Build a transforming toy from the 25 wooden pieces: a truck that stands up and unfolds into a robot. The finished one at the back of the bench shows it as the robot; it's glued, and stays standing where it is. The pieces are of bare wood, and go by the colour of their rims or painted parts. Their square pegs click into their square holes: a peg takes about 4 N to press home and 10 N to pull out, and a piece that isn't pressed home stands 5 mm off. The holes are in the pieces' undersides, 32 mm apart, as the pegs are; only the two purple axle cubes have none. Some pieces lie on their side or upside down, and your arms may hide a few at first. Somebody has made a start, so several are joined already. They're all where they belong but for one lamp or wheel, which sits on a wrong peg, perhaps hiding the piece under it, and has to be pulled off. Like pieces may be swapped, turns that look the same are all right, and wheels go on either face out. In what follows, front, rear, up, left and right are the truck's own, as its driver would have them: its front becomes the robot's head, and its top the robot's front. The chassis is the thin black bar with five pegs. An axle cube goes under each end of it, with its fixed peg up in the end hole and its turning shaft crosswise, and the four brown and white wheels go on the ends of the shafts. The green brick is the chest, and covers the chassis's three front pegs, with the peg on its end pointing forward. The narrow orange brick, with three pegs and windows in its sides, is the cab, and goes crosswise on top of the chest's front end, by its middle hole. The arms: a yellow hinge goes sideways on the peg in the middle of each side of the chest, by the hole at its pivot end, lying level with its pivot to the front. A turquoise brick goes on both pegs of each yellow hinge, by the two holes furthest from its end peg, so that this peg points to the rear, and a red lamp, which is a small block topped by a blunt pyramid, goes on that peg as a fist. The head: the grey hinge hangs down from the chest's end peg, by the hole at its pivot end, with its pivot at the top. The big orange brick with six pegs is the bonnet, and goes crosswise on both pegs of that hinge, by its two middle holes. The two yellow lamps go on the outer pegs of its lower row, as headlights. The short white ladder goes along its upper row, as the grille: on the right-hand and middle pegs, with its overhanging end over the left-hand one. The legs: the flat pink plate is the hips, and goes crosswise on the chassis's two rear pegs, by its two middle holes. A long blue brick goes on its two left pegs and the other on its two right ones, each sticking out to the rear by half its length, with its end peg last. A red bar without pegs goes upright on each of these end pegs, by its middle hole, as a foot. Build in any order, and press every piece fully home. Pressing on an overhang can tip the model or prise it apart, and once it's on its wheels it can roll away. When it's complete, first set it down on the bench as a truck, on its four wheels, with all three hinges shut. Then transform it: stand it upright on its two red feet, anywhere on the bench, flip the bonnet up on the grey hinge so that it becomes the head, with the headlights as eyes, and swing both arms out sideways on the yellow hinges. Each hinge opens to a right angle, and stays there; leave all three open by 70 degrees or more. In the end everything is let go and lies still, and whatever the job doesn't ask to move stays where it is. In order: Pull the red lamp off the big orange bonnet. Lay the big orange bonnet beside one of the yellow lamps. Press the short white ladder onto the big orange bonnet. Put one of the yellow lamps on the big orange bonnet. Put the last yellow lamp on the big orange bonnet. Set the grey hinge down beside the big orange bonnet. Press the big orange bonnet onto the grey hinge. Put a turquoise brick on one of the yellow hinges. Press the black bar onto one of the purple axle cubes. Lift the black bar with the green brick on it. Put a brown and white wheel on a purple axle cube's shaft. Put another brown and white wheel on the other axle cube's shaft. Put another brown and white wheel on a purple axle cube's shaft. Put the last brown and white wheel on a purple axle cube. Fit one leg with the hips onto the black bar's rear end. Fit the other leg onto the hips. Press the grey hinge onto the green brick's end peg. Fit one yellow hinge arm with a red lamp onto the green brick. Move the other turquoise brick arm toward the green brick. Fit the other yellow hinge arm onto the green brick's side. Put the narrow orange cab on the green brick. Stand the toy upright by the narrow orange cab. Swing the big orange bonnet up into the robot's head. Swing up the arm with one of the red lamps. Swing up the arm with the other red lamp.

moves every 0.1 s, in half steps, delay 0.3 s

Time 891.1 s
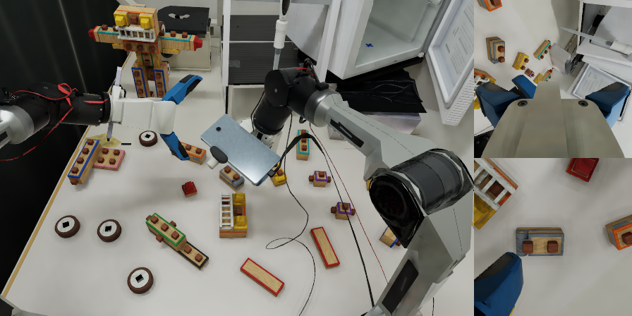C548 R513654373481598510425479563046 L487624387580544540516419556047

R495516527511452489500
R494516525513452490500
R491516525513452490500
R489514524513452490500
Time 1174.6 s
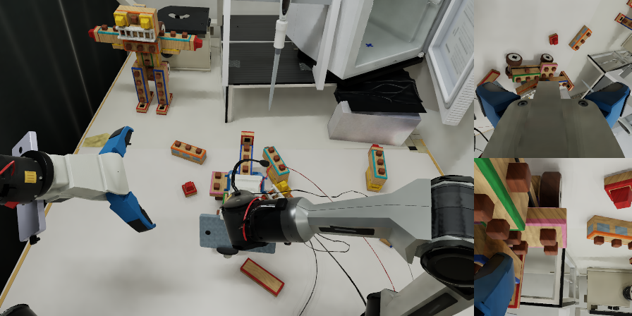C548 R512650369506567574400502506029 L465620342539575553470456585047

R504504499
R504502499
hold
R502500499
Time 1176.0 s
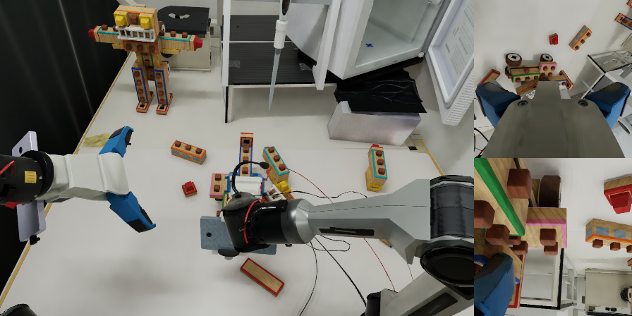C548 R512651369506567574400502505029 L465620342539575553470456585047

R497502500
R499502498
R500502500
R502502499
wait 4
R507530489493502498490
R511556479486504496490
R518574471482506494490
R523590461477506490490
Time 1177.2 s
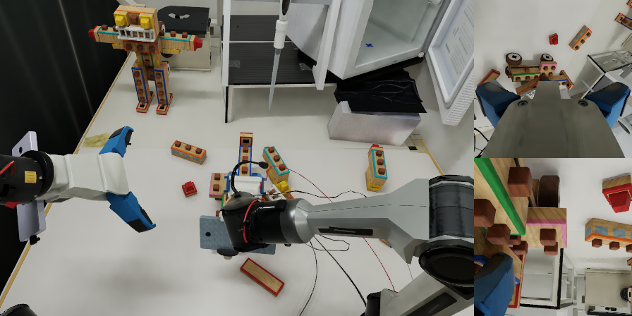C548 R512651369506567574400502505029 L465620342539575553470456585047

R525590460477504490490
R525586460477504490490
R522578463480504490490
R522576463480502490490
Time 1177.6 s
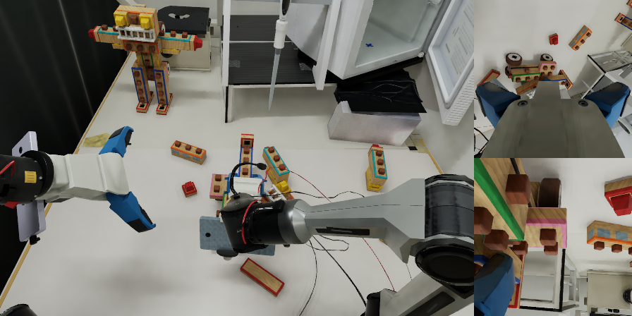C548 R512653369507567574400502507029 L465620342539575553470456585047

R508544478488500494490
R498512494496498498490
R494498499499496498490
R494484502503496498490
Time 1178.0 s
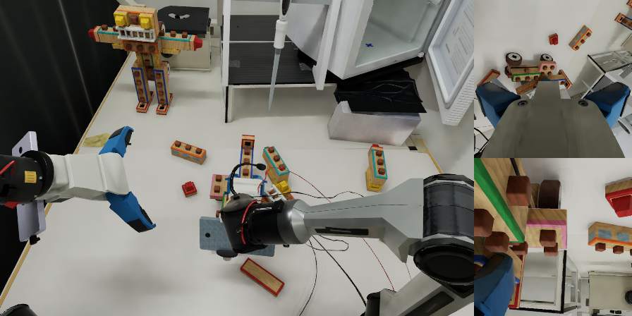C548 R512653369507567574400502507029 L465620342539575553470456585047

R493488501
R496492501
R497492502
R497492502
R496492501
R496492501
R498492501
R498494501
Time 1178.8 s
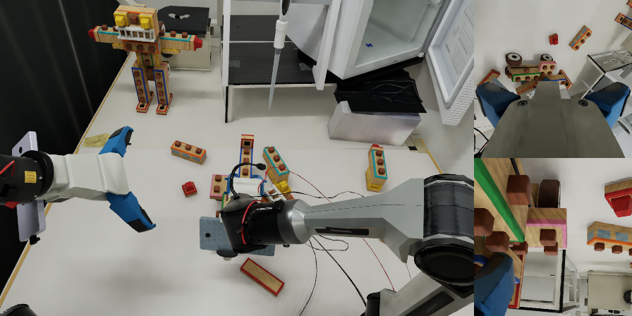C548 R512653369506567574400502507029 L465620342539575553470456585047

R498494501
R500494500
R500496500
R500496500
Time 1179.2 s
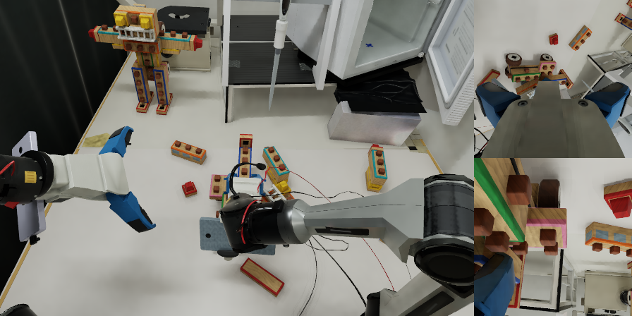C548 R512653369506567574400504505029 L465620342539575553470456585047

R501496502
R501496502
R500496503
R500496503
R501496502
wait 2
R501498502501500502538 L516504500488492491506
R501498502501500502538 L532510502478484485506
R501476502500500500530 L547514501470476481500
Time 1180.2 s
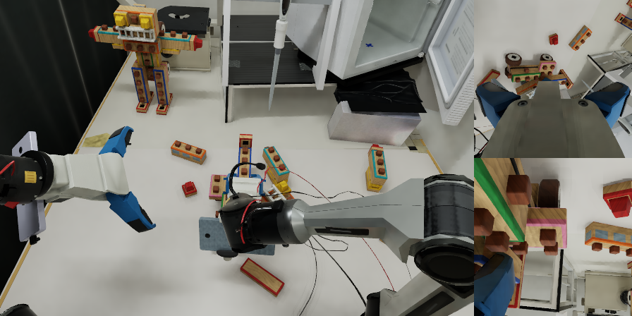C548 R512652369506567574400503505029 L465620342539575553470456585047

R502462499496498498510 L554516501466472479500
R517450509491498505500 L550516499467472480500
R533450520486498511500 L546516500469474484500
R537464522486498511500 L537512499474478487500
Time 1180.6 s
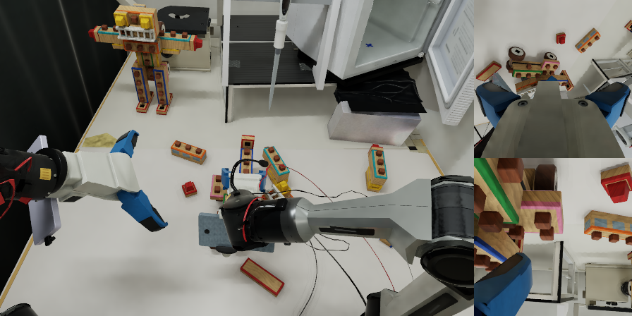C548 R511648370505566575400501506065 L470622342540578548460468586052

R543488519486500508500 L533512497476480489500
R550510519485500504500 L532514495477480490500
R560520521484502502500 L535516493475480491500
R538520513488500501500 L525512493481486492500
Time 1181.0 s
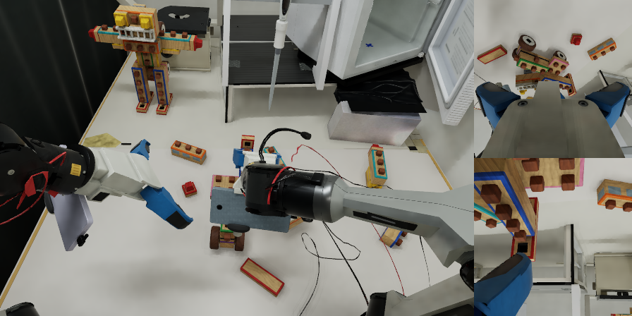C548 R518637374504569573400497509066 L476625342541582540446486583052

R539528510488502501500 L525512493482484494500
R547534509488504501500 L530516489479484493500
R563540509487506500500 L534516488477480493500
R544538504489502499500 L525512493481484495500
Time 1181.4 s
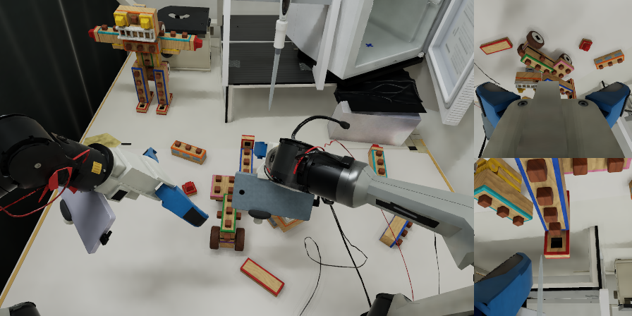C548 R529637377507573568401497514066 L481628342540584535438497578052

R543540499487502500500 L525512490481484495500
R550542499488504501500 L529516485481482495500
R563546496487506503500 L535520483478480495500
R543540497488504501500 L526516487482484496500
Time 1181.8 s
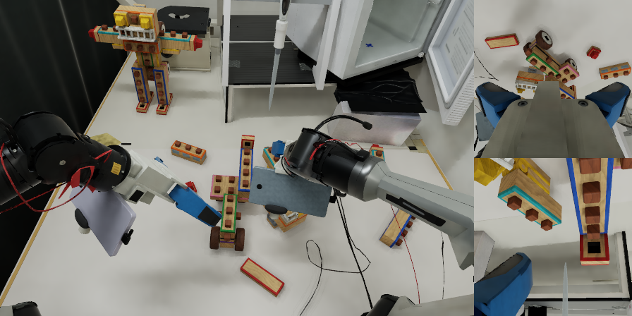C548 R540640379512576564402499520066 L485631341540587530431506572052

R543538494490504503500 L524514489482484496500
R549540492490506503500 L529516485480482498500
R564544491490508503500 L532520480478478497500
R542538492492506503500 L525518483482484496500
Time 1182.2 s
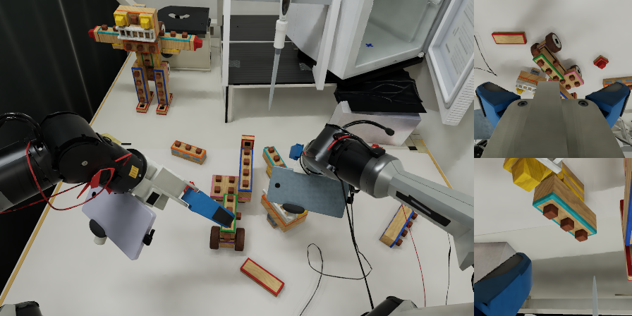C548 R551644379516579559403501525066 L489634339539588526424514563052

R541536491494506505500 L522518483483482498500
R549536487494508505500 L526520482480482498500
R563540483492510506500 L534522478478478497500
R543534489494506505500 L525518483483484498500
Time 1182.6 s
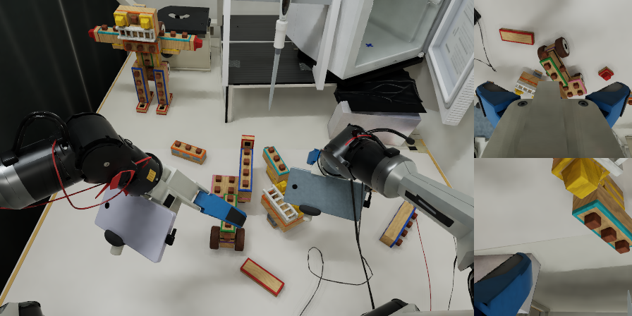C548 R563648377521582554405503532066 L493636337537590522418521553052

R543532487495506507500 L524518479484482500500
R550532483496510508500 L525520477483480501500
R561534477496512508500 L529524475480476500500
R542530485498508507500 L519520482486482501500
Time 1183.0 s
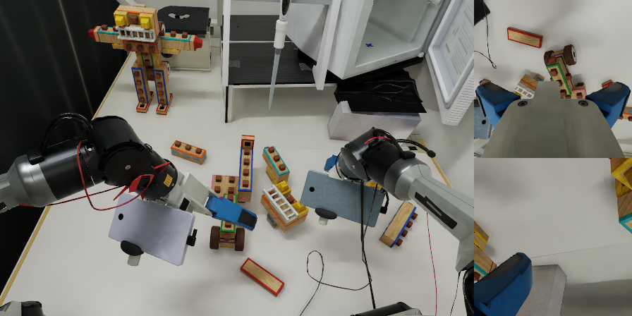C548 R574651374524584549408504538066 L497640335536592517413526542052

R542528482499508506500 L518520481484482502500
R550526479501512507500 L523522477484480502500
R560528473501514507500 L526526472481476502500
R542526482501510507500 L518522478484482502500
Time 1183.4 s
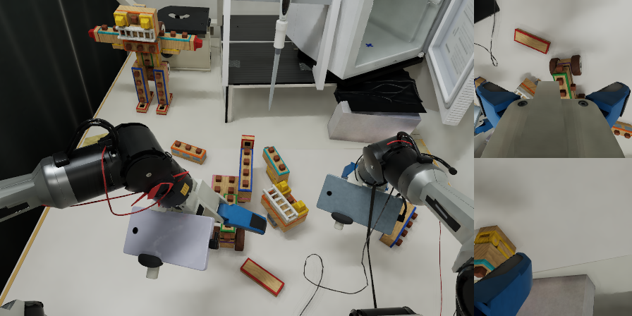C548 R584654370526586544411504545066 L501643332534593514409529530052

R542524479502510506500 L517520479484482502500
R549522474504514505500 L518520478484478502500
R561524467504518505500 L522524473481474502500
R544520478504512505500 L515520478484480502500
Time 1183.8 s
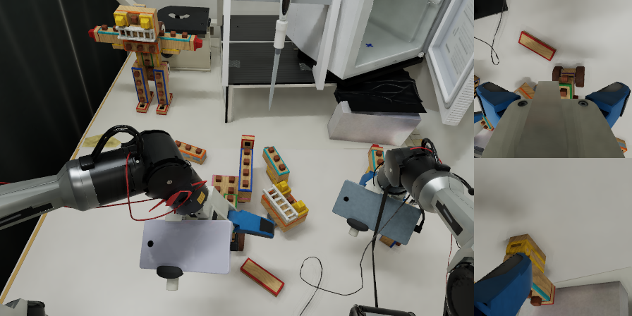C548 R594657365528587540415503552066 L504647329532594510406530517052

R544518475505512503500 L515522478484480502500
R549518469507516502500 L519524475482476504500
R549518469507516502500 L519524475482474504500
R529514485507510502500 L521526476481468505500
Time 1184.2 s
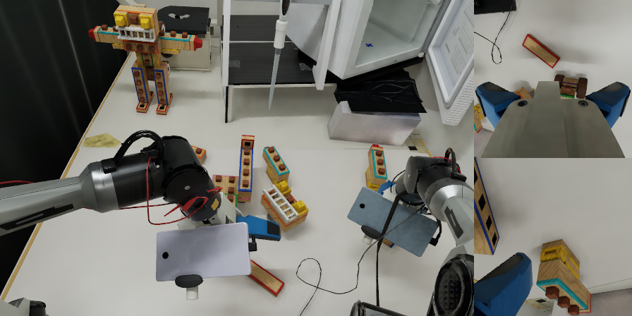C548 R603659359530588537420502559066 L507650326530595507405530503052

R510510500507504502500 L521530476477464506500
R501506507507502502500 L521530478475460504500
R499506508 L520530480474458505500
R499508508 L519528485475456504500
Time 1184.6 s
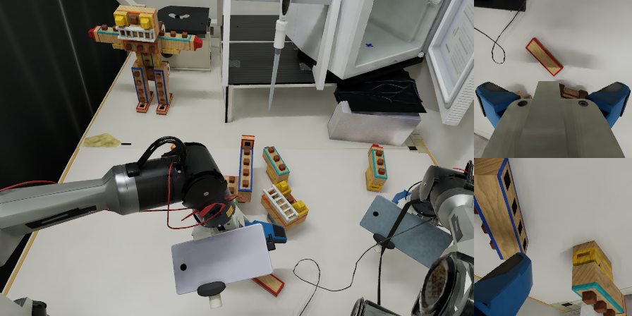C548 R610661353532588536424502565066 L511654323528596504405528485052

R499508508 L520526490475456504500
R501506507 L518526494475456504500
R501504504 L518524496472456504500
R500504503 L513522497475458504500
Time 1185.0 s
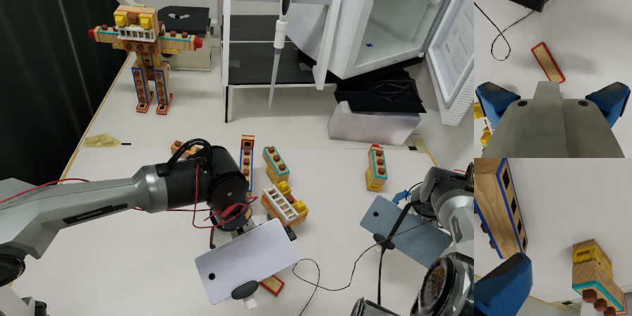C548 R610661354532587537424501565066 L515659321526596498411524460052

R500506500 L510520497478462505500
R499506498 L509518495481468505500
R499506498 L508516497482472504500
L506514498484474505500
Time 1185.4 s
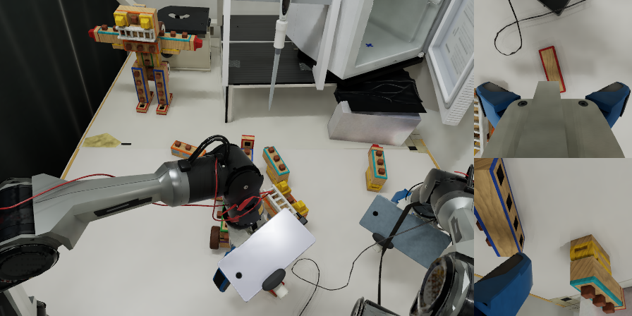C548 R611661355532586539425499566066 L519663321526596493423517438052

L506514498484474505500
L505512496485478504500
L501508494490486503500
L496504495492492503500
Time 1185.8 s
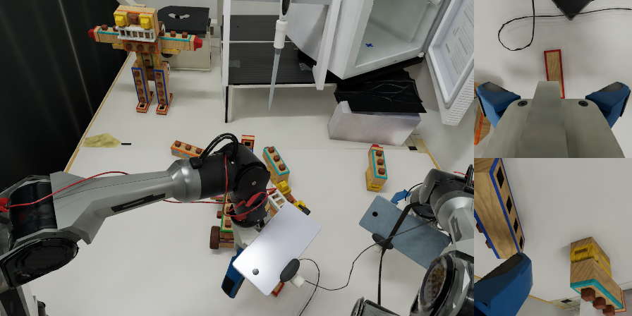C548 R610661354532587538425499566066 L521665321526596490434511426052

L496502495494496502500
L496502495
L495502497
L495502497
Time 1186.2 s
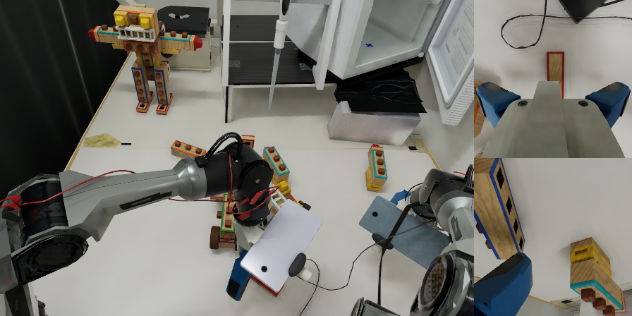C548 R610661354532587538425499566066 L522667321526596489440507421052

L495500497
hold
hold
hold
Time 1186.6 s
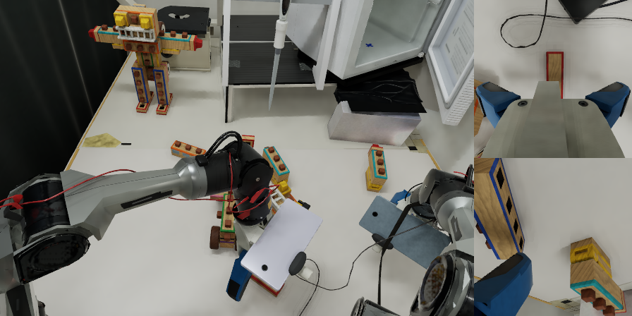C548 R610661354532587538425499566066 L521667321526596488440506420052

hold
R502518506 L503516500
R505532509 L504528499
R505534509 L504532499
R507528509 L504532499
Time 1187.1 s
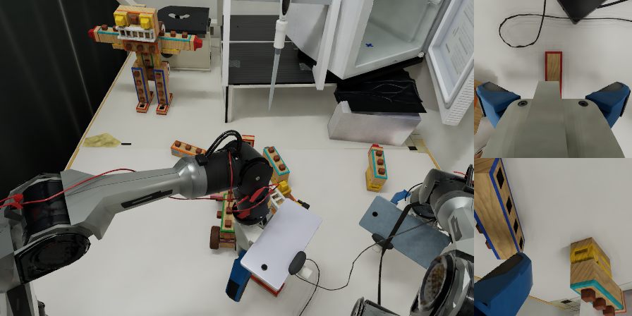C548 R610662355532587538425499566066 L521667321526596487440505420052

R507524509 L507530499
R508520507 L507526499
R507518505 L506522501
R507516505 L506520501
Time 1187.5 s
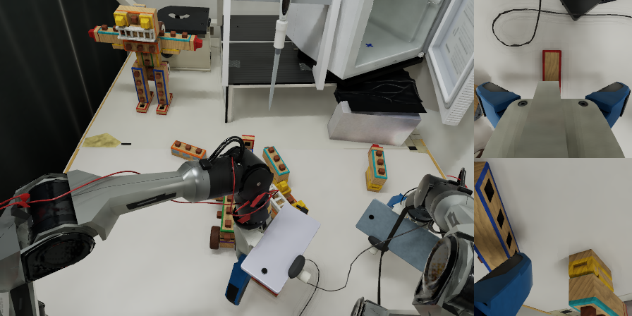C548 R611667356531587538425498566066 L521671320524596486441503419052

R508514504 L504520499
R508514504 L504522499
R507514502 L504520499
R506508501 L504514499
